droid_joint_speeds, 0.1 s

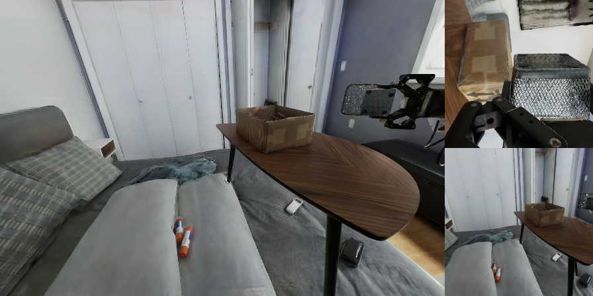R joints -12 9 -38 -136 83 75 -49, 471 -122 157, 58 82 2, 6 -7 100, 78. Camera 130 441 257, 87 -27 -41, -31 -95 -4

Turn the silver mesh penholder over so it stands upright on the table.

[-0.14, 0.29, 0.10, 0.35, -0.25, -0.34, -1.93, 0.43]
